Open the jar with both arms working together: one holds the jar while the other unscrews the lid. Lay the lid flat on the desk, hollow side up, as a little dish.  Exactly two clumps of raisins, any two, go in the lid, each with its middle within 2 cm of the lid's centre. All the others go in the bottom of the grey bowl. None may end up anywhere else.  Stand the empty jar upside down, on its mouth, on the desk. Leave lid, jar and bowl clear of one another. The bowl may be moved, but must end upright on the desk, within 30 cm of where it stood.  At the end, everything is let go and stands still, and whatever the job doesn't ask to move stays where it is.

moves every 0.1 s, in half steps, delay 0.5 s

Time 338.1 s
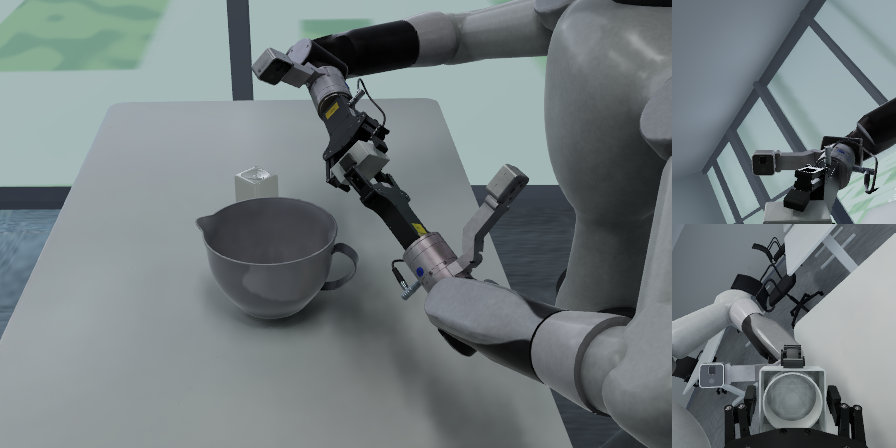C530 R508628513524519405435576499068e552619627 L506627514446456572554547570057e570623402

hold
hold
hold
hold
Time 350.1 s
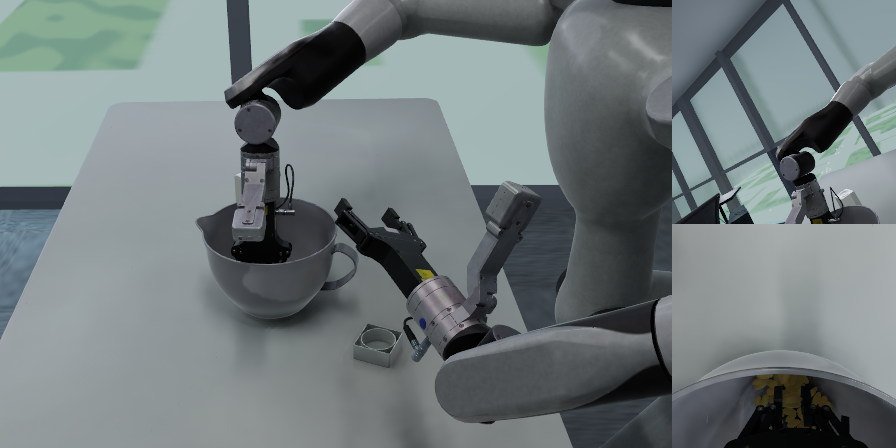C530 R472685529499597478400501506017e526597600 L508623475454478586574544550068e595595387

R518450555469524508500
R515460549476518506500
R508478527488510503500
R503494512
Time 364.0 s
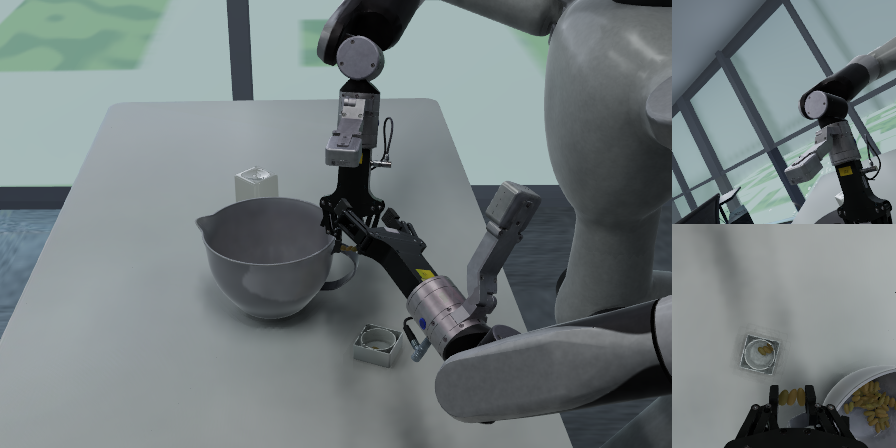C530 R506664512491592463402499521025e531590611 L508623475454478586574544550068e595595387

R502528498
R504524500
R504514498
R502506498
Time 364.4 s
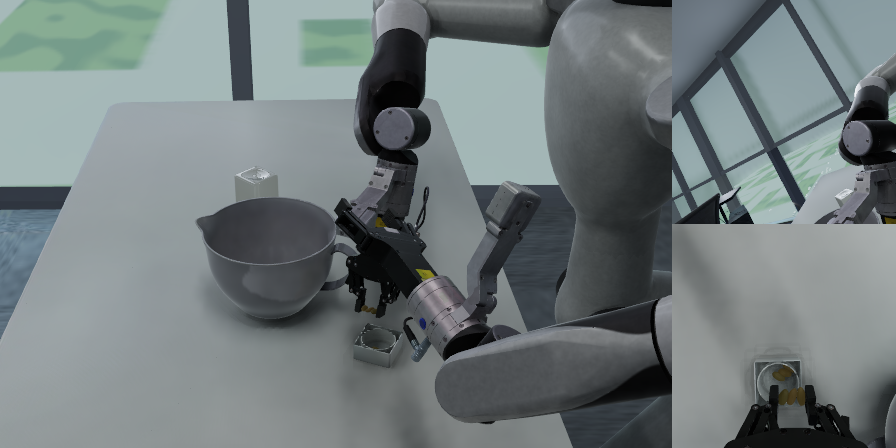C530 R513685507484594469410499543025e528603605 L508623475454478586574544550068e595595387

R502502498
hold
R502502500500500500514
R502502500500500500507
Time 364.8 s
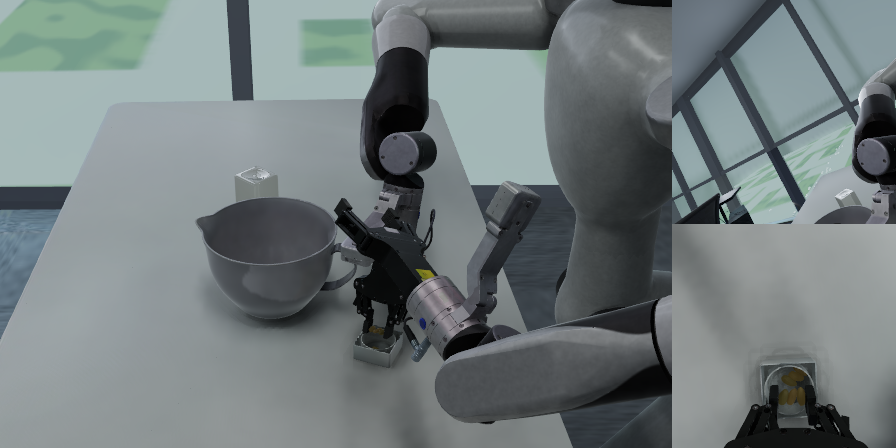C530 R514692507485594469410500544025e528607603 L508623475454478586574544550068e595595387

hold
hold
hold
hold
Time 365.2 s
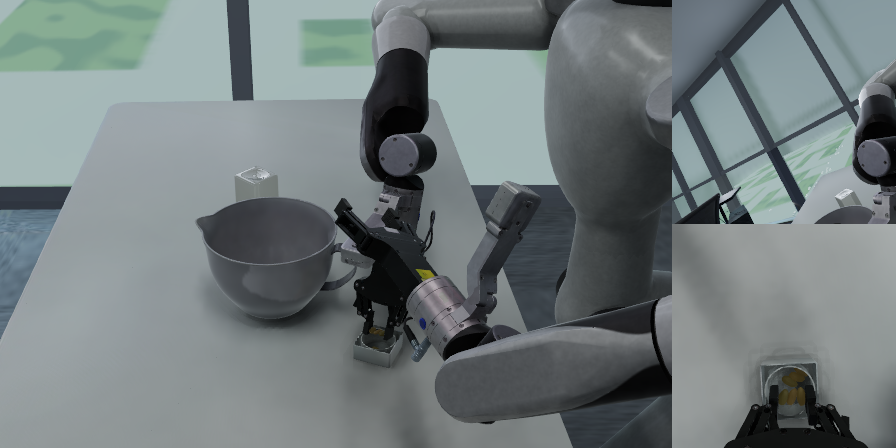C530 R514692507485594470410500544027e528607603 L508623475454478586574544550068e595595387

hold
hold
hold
R500484500
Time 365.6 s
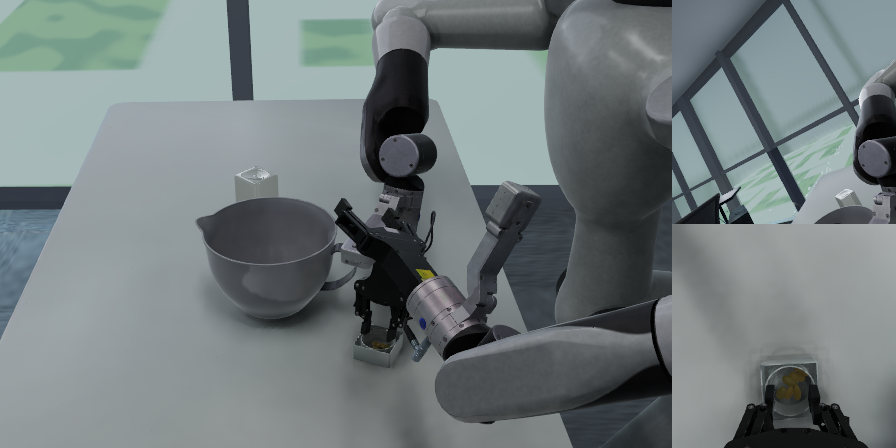C530 R515692507485594470410500544033e528607603 L508623475454478586574544550068e595595387

R500468500
R500440506
R501422516
R501422520
R502430524
R501458516
R494484506
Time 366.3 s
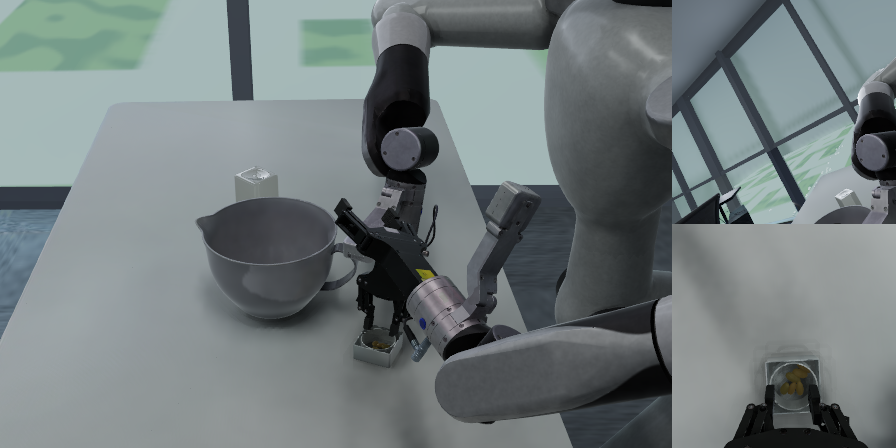C530 R516687508486594470410500544033e528604605 L508623475454478586574544550068e595595387

R496498502
hold
hold
hold
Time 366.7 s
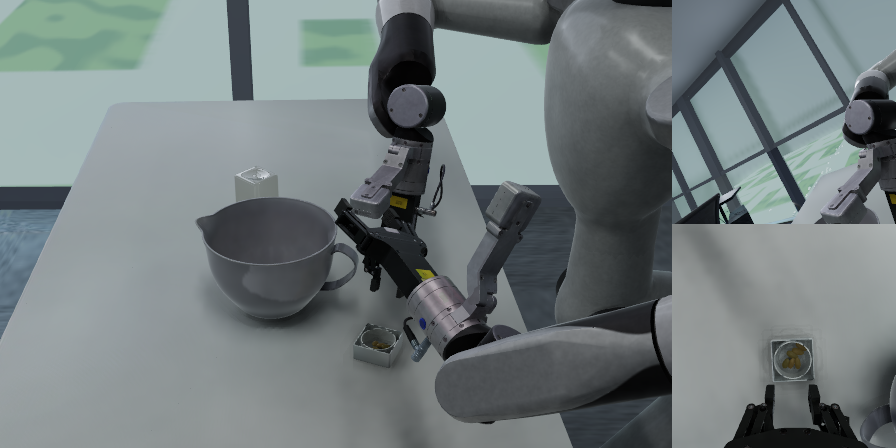C530 R517675511485594470410500544033e530598609 L508623475454478586574544550068e595595387

hold
hold
hold
hold
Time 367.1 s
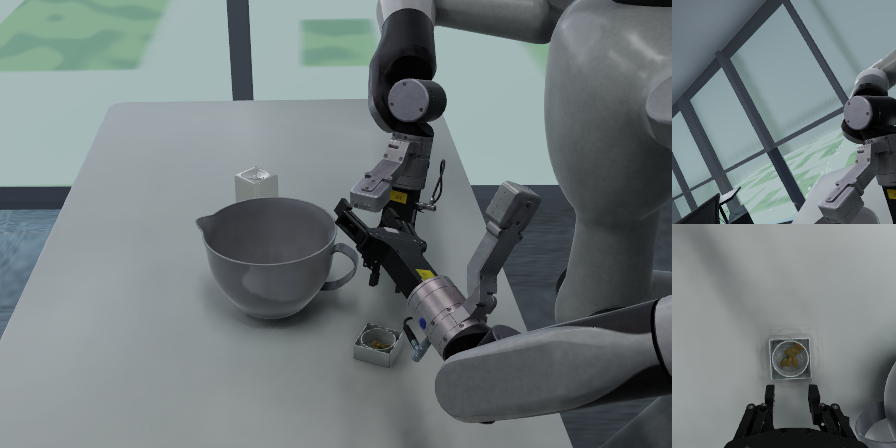C530 R517674511485594469410500544033e530597609 L508623475454478586574544550068e595595387

hold
hold
hold
hold
